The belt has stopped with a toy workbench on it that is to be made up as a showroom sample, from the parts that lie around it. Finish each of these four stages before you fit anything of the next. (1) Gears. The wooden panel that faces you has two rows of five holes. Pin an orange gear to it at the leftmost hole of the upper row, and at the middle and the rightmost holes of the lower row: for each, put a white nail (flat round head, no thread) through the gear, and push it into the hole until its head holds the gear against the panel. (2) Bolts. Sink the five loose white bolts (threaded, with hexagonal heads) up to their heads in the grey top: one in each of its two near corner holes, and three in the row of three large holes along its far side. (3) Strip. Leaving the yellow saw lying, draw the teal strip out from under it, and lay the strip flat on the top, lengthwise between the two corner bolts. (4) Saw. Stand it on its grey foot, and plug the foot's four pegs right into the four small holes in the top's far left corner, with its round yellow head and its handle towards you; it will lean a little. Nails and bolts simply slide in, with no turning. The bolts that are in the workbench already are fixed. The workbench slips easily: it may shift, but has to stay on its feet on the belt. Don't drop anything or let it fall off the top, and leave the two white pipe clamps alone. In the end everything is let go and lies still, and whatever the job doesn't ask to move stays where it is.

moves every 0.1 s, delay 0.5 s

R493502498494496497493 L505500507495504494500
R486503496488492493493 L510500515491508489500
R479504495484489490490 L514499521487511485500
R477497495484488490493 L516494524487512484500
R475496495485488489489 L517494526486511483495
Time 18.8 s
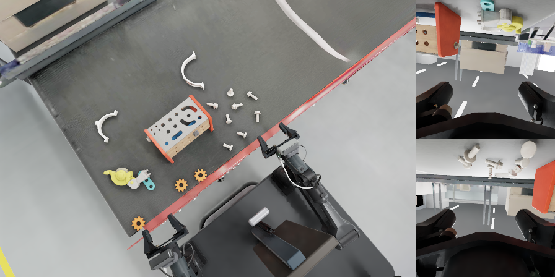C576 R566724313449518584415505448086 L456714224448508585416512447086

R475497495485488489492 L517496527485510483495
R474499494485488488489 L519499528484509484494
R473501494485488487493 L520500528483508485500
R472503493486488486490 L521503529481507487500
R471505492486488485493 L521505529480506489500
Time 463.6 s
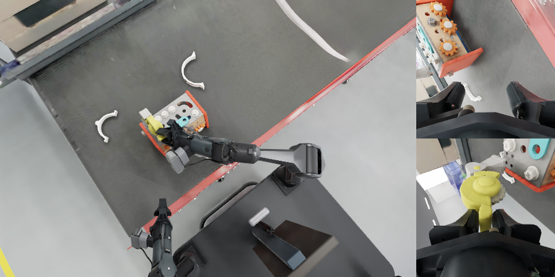C576 R462681296415543530525583451017 L461711237483565574485573433054

R501492500 L469513484490502532500
R501492500 L469511484490502532500
R501492500 L468510484489501532500
R501492501 L469509485489501532500
R501492501 L471505490491499525500
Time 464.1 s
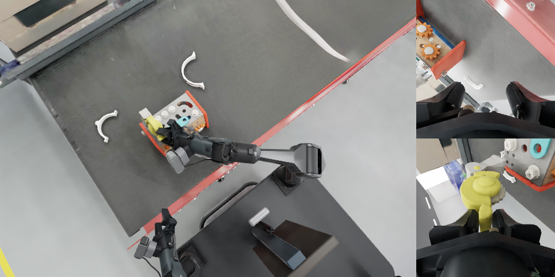C576 R462680296415543530525583451017 L459717228468562572459559431054

R501492500 L472502492492499524500
R501492500 L473501493492499523500
R501492500 L474501493492499523500
R501492500 L475499495493499520500
R501492500 L476498495494499520500
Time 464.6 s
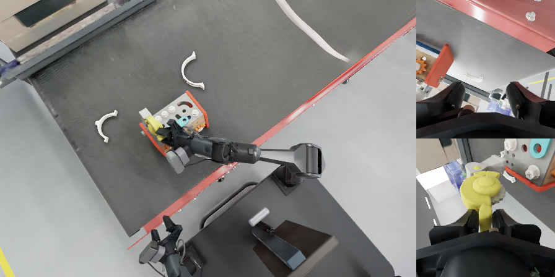C576 R462680296415543530525583451017 L457723221456557569438536431054

R501492500 L476497495493499521500
R501492500 L476498494493500522500
R501492501 L477497496493500521500
R501493501 L478495498495499517500
R501495501 L480492501496499514500
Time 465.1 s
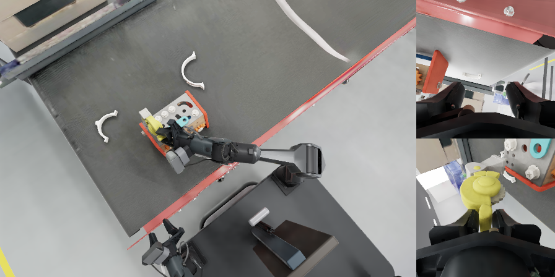C576 R462680296415543530525583451017 L455726218449553568430521431054

R501497500 L481491502497499512500
R501498500 L482490503498499511500
R500498500 L482490503498498511500
L482490503499498510500
L482490503498498510500
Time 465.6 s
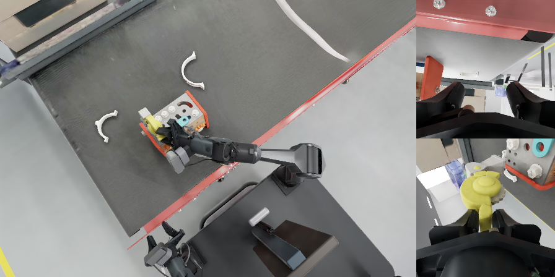C576 R462679296414542530524584451017 L453728215444550566427508432054

L482490503499498510500
L482490503499498510500
L482491503499498510500
L482491503498498510500
L482490503498498510500
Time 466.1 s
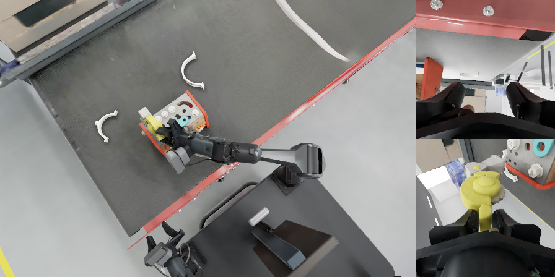C576 R462679296414541530523584451017 L453728215443550566427507432054

L482490503498499511500
L482491503498498511500
R501504499 L482491503498498510500
R502509499 L482490503498498510500
R503513499501500500490 L482490503498499510500
R504514499 L483490503499499510500
R503513499 L482491503499498510500
R503512499 L482490503499498510500
R503512499 L483491504498499510500
R504513499 L483491504498499510500
R503510499 L483491504498499510500
R502507500 L483490504498499510500
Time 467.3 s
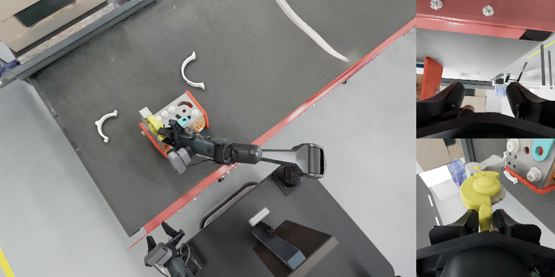C576 R462681297414540531523585453017 L453728215443550566427507432054

R502506500 L483490504498499510500
R502505500 L483491504498499510500
R502506500 L483491504498499510500
R502506500 L483490504498499510500
R502506500 L483490504498499510500
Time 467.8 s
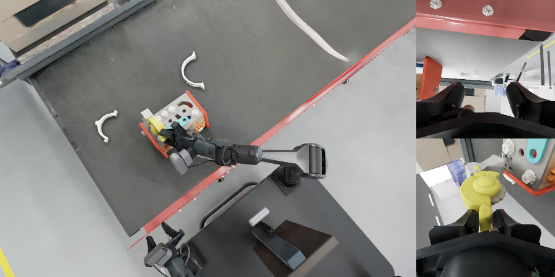C576 R463684296413539531523586454017 L453728215443550566428507431054

R502506500 L483491504498499511500
R502506500 L483491504498499511500
R502505500 L483491504498499510500
R501503501 L483490504498499510500
R501503501 L483490504498499510500
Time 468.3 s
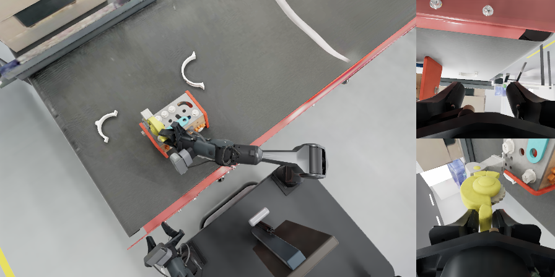C576 R463683296413539531522586454017 L453728215443550565428507431054

R501502501 L483490504498499510500
R501503501 L483490504498499511500
R501503501 L483490504498499511500
R501502501 L483490504498499511500
R501503501 L483490504498499510500
R501503501 L483490504498499510500
R501502501 L483490504498499510500
R501502501 L483490504498499510500
R501503501 L483490504498499510500
R501503501 L483490504498499510500
R501503501 L483490504498499510500
R501502501 L483490504498499510500
R501502501 L484490505498499510500
R501503501 L484490505498499510500
R502504502 L484490505498499511500
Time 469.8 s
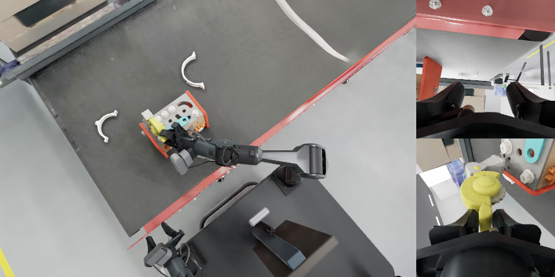C576 R463684296413540531523585453017 L453728215443550565428507431054

R502503502 L483490504498499510500
R501502501 L483490504498499510500
L483490504498499510500
L483490504498499510500
L483490504498499510500
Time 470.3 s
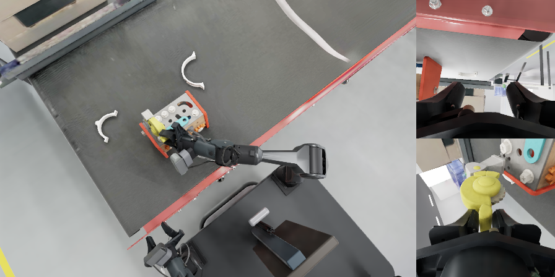C576 R463684296414540531523585453017 L453728215443550565428507431054

L482490504498498510500
L482490504498499510500
L483490503498499510500
L483490504498499510500
L483490504498499510500
L483490504498499510500
L483490504498499510500
L483490504498499510500
R500503501 L483490504498499510500
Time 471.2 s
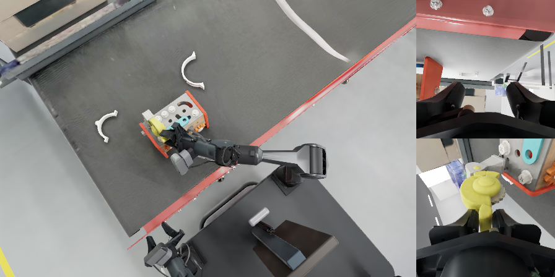C576 R464685296414540531523585453017 L453728215443550566427507432054

R501505501 L483490504498499510500
R501507500 L484490505498499510500
R501507499 L484490505498500511500
R502507499 L484490505498500511500
R503508499 L484490505498499510500
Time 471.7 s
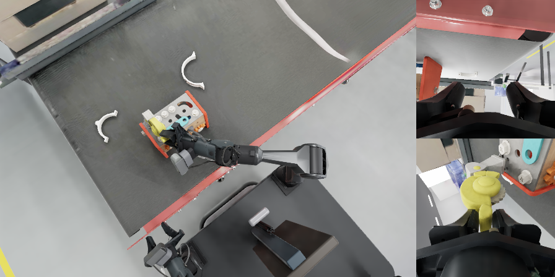C576 R464685296414540531523585453017 L453728215443550565428507431054

R500508499499500497490 L484490505498499510500
R497508500499500495490 L484490505498499510500
R495507501499501494490 L483490504498499510500
R493507503499501493490 L483490504498499510500
R492508502499501493490 L483490504498499510500
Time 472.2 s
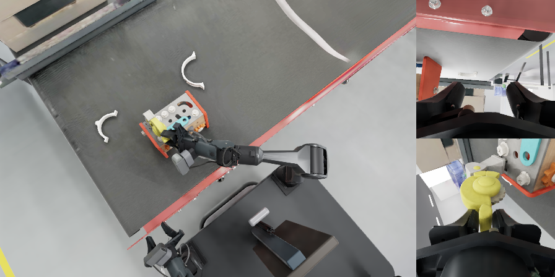C576 R464686296413540531522585453017 L453728215443550565428507431054

R492508502499500492490 L483490504498499510500
R492508501499500492490 L482490503498498510500
R492509501499500492490 L482490503498498510500
R492509500499500493490 L482490503498499510500
R492509501499500493490 L482490504498499510500
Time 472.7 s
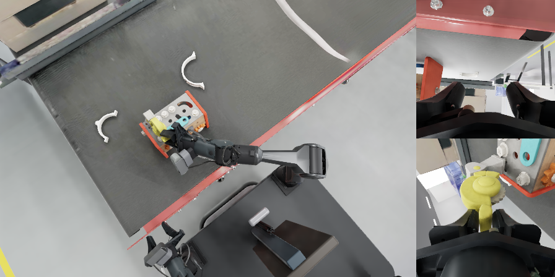C576 R464685296415543531525584452017 L453728215443550566427507432054

R492510500499500492490 L483490504498499510500
R492510500499500492490 L482490503498499510500
R494511499499500494490 L483490504498499510500
R496512499499499495490 L483490504498499510500
R498512499499499496490 L483490504498499510500
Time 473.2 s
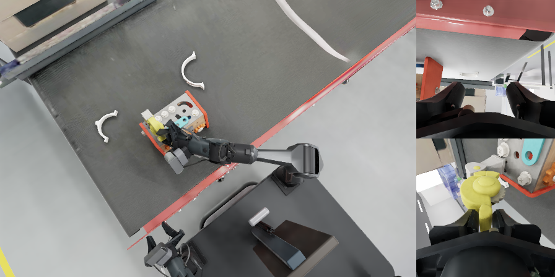C576 R461684297418548531531582452017 L453728215443550566427507432054

R498512499499500497490 L484490505498499510500
R498512499498500497490 L484490505498499511500
R498512499498500497490 L483490504498499511500
R498512500498500497490 L484490505498500510500
R498512499498500497490 L483490504498499510500
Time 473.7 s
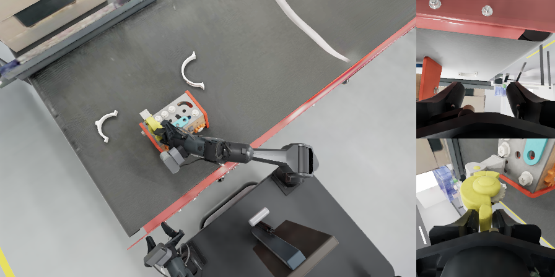C576 R460684297420552531535581452017 L453728215443550565428507431054

R498512499498500497490 L483490504498499510500
R498512500498501497490 L483490504498499510500
R498511500498501497490 L483490504498499510500
R498512499498501497490 L483490504498499510500
R498512500498500497490 L483490504498499510500
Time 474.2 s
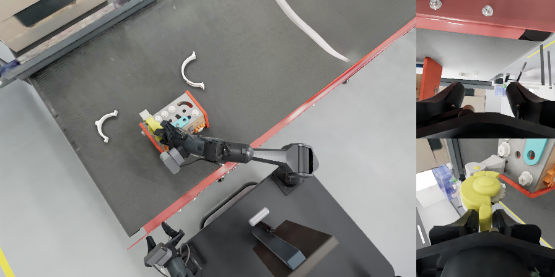C576 R460684297420552530535581453017 L453728215443550565427507432054

R499507500 L483490504498499510500
R499502500499500498490 L484490505498499510500
R500497500 L484490505498500510500
R500493501500500499490 L484490505498500511500
R500490501 L484490505498499510500
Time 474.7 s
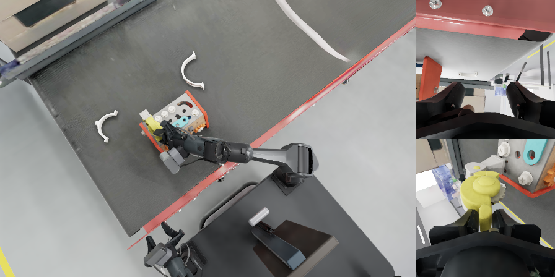C576 R460684297420552530535581453017 L453728215443550565428507431054

R499488501501500501490 L484490505498499510500
R499493501 L484490505498499511500
R498498500 L484490505498499511500
R497501500 L483490504498499510500
R497501500 L483490504498499510500
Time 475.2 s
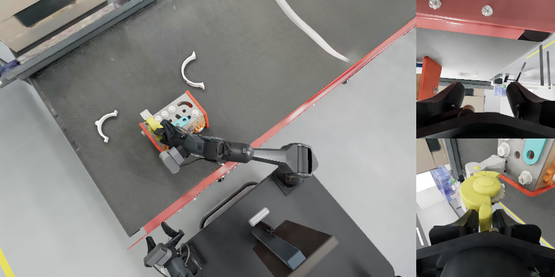C576 R460682297421554530536580451017 L453728215443550565428507431054

R497501500 L482490503498498510500
R497502500 L482490503498498510500
R497502500 L482490503498498510500
R498501500 L482490503498498510500
L482490503498498510500
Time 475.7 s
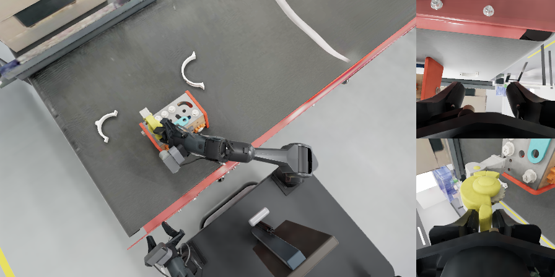C576 R460679297421553531535580452017 L453728215443550566427507432054

L482490503498498510500
L483490503498499510500
L483490503499499510500
L482490503499498510500
L482490503499498510500
L482491504498498510500
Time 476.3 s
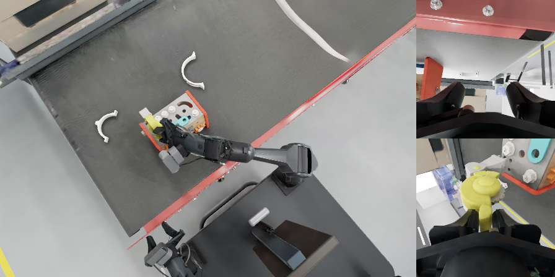C576 R460680297421553531535580452017 L453728215443550566427507432054

L483491504498499510500
L483491504498499510500
L483491504498499510500
R502504499500499503490 L483491504498499510500
R505507498500499506490 L483491504498499510500
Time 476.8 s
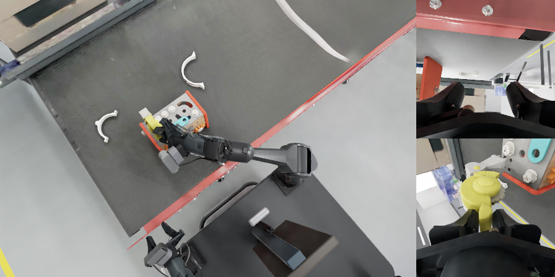C576 R460680297421553531535580452017 L453728215443549566427507431054

R507509497500499508490 L483491504498499510500
R507503498500500509490 L483491504498499510500
R506499498500500509490 L483491504498499510500
R506499498499500508490 L483491504498499510500
R507500498499500508490 L483491504498499510500
R507502497499500508490 L483491503498499510500
R505501497499500506490 L483491503498499510500
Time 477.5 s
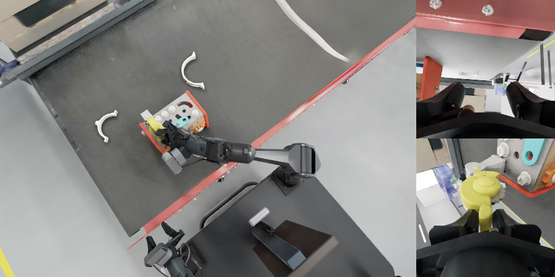C576 R461684296419551530533582453017 L453728215443549566427507432054

R503500498499500504490 L483491504498499510500
R503499499 L483491504498499510500
R503498499 L483491504498499510500
R503498500 L483491504498499510500
R502498500 L483491504498499510500
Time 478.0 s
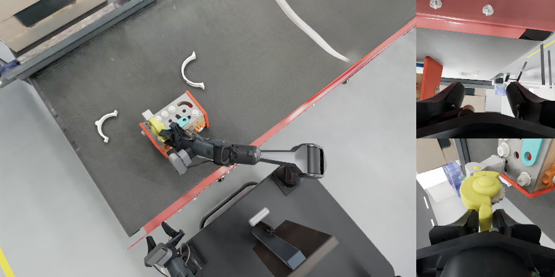C576 R463686296415543531525585453017 L453728215443549566427507432054

R502498499 L484491504498499510500
R502498499 L484491505498499510500
R502498499 L484491505498500510500
R502498499 L484491505498499510500
R502498500 L484491504498499510500
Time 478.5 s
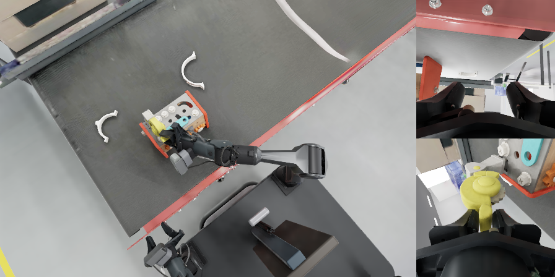C576 R463686296414541531524585453017 L453728215443549565428507431054

R502498500 L484491504498499510500
R502498499 L483491504498499510500
R502498499 L483491504498499510500
R502498499 L483491504498499510500
R502498500 L483491504498499510500
R502498499 L483491504498499510500
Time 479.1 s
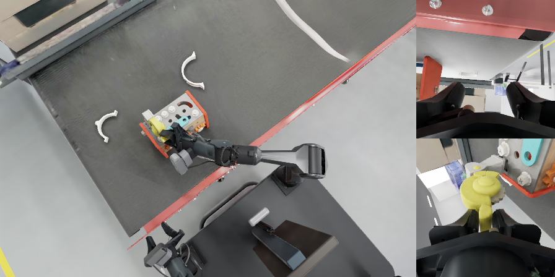C576 R463686296414541531524585453017 L453728215443549566427507432054

R502498499 L483491504498499510500
R502498499 L483491504498499510500
R502498500 L484491504498499510500
R502498500 L484491505498499510500
R503497499 L484491505498500510500
R504496498498500502490 L484491504498499510500
R503496499 L484491504498499510500
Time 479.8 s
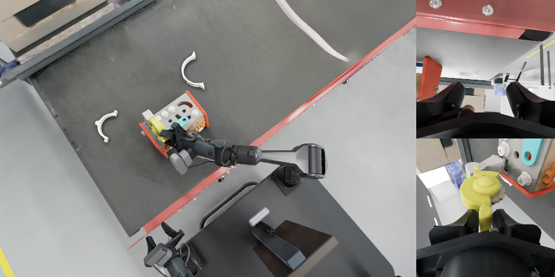C576 R463686296414541531524585453017 L453728215443549566428508431054

R503497499 L484491505498499510500
R502499499 L484491505498499510500
L484491505498499510500
L483491504498499510500
L483491504498499510500
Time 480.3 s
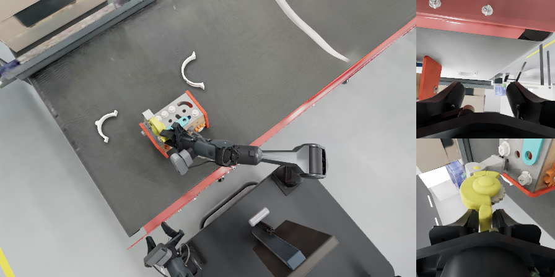C576 R464685296414540531523585453017 L453728215443549565428507431054

L483491504498499510500
L483491504498499510500
L482491503498498510500
L482491503498498510500
L482491503498499510500
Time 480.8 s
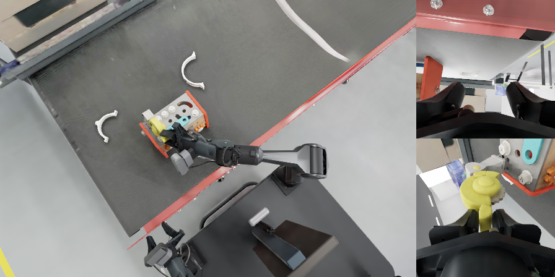C576 R464685296414540531523585453017 L453728215443549566427507432054

L482491503498499510500
L483491504498499510500
L483491504498499510500
L484491505498499510500
L484491505498500510500
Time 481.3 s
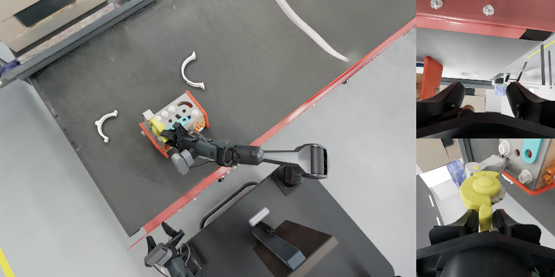C576 R464685296413540530522585452017 L453728215443549566427508432054

L484491505497500510500
R499502500 L484491505498500510500
R498505500 L484491505498500510500
R498507500501499499490 L484491505498500510500
R499508501 L484491505498500510500
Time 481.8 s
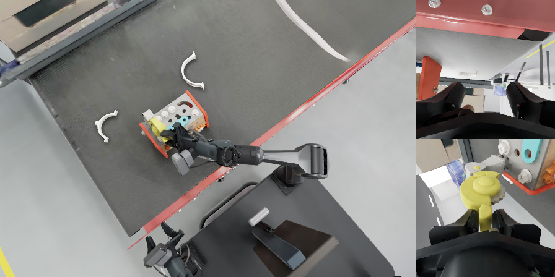C576 R464685296413540530522585452017 L452728215443549565428508431054

R500508501 L485491505497500510500
R502508500 L485491505497500510500
R500508501501500497490 L485491506497500510500
R499508502500501495490 L485491505497500510500
R496507504500501494490 L485491505497500510500
R494507505500502492490 L485491506498500510500
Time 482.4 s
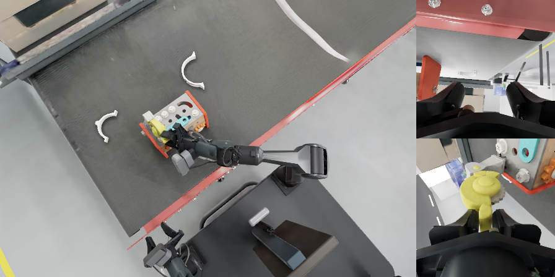C576 R464686295413540529522585451017 L452728215442549565428508431054

R493508504500501492490 L485491505498500510500
R493508504500501492490 L485491505498500510500
R493508503500501492490 L484491505498500510500
R493509503500501491490 L484491505498499510500
R493509503500501491490 L484491505498499510500
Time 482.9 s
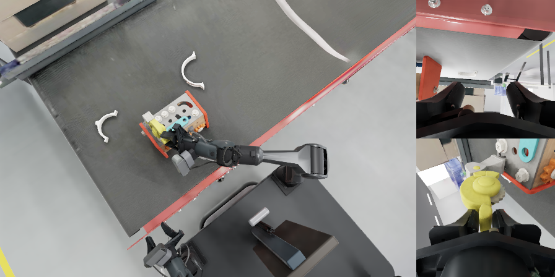C576 R464686295413541529524584452017 L452728215443549565428507431054

R493509503500501491490 L485491505497500510500
R493510503499500491490 L485491505497500511500
R493510502499500491490 L485491505497500510500
R496511501500500493490 L485491505498500510500
R498512502499501495490 L485491505498499510500
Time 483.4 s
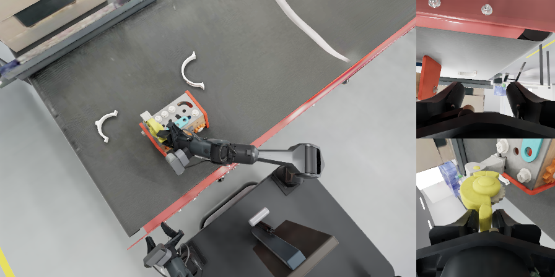C576 R461685296416547529529582452017 L452728215442549565428508431054

R499512502499501496490 L484491505498499510500
R499512502500501496490 L484491505498499510500
R499512501500501496490 L485491505498500510500
R499512501499501496490 L485491505498500510500
R499512502499501496490 L484491505498500510500
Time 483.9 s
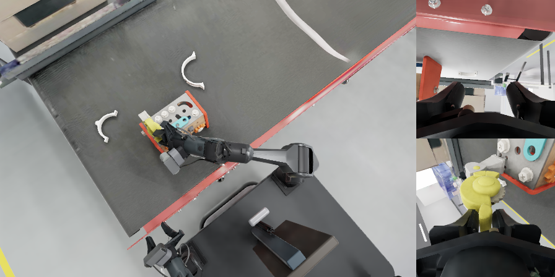C576 R459684296419552529534581452017 L452728215443549565428507431054

R500512502499501496490 L484491505498499510500
R500512502500501496490 L484491505498499510500
R499512501500500496490 L484491505498500510500
R499512501499500496490 L484491505498500510500
R500512501500500496490 L484491505498500510500
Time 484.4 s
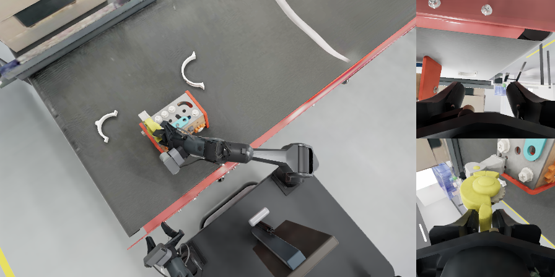C576 R459684296419552529534580452017 L452728215443549565428507431054

R500512502499501496490 L484491505498500510500
R499512502499501496490 L485491505498500510500
R499512502499501496490 L485491506498500510500
R500512502499501496490 L485491506497500510500
R500512502499501496490 L485491505497500510500
R500507501499501497490 L485491505497500511500
R500501501 L485491505498500510500
R500497501500501498490 L485491505498500510500
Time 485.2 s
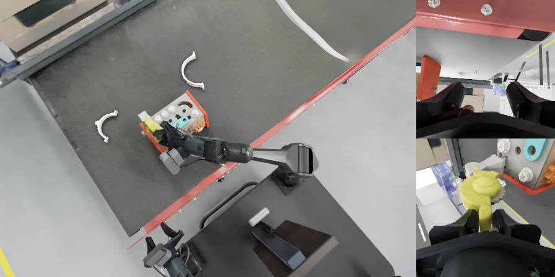C576 R459684296419552529535581452017 L452728215442549565428508431054

R500493500500500499490 L485491505498500510500
R500489500 L485491505498499510500
R500487500502499501490 L484491505498499510500
R499492500 L484491505498499510500
R499497500 L484491505498500510500
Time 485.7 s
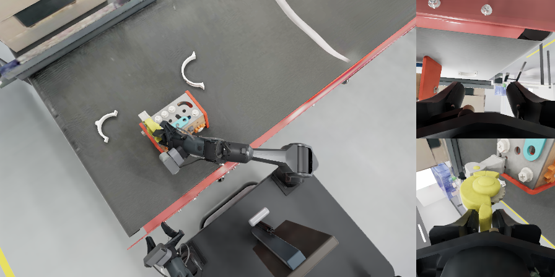C576 R459684296420553529535580451017 L452728215443549565428507431054

L484491505498500510500
L484491505498500510500
L484491505498499510500
L484491505498500510500
L485491505498500510500
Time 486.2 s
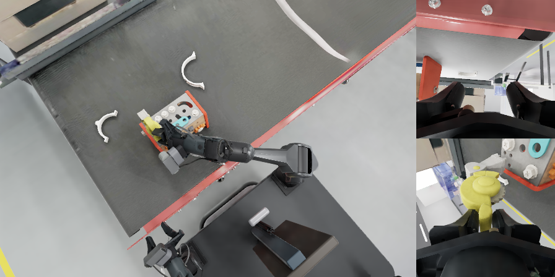C576 R459680296419552529534580451017 L452728215443549565428507431054

L485491505498500510500
R499502501 L485491505498500510500
R499502501 L485491505498500510500
L485491505498500510500
L485491505497500510500
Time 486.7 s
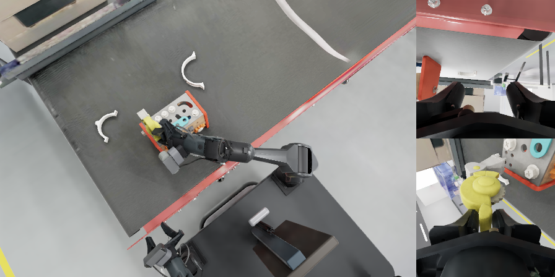C576 R459679296419551529534581452017 L452728215442549565428507431054

L485491505497500510500
L485491505497500511500
R503504500500500502490 L484491505497500511500
R506507500500500505490 L484491505497500510500
R508509499500500507490 L485491505498500510500
